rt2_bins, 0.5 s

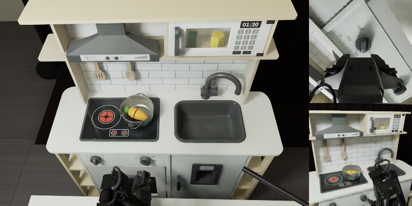R 174 91 -50, 99 -10 -9, -1 62 -79, 36. Camera -200 12 830, 61 3 -79, -2 -100 -5

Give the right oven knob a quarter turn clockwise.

1 128 128 128 128 128 128 74
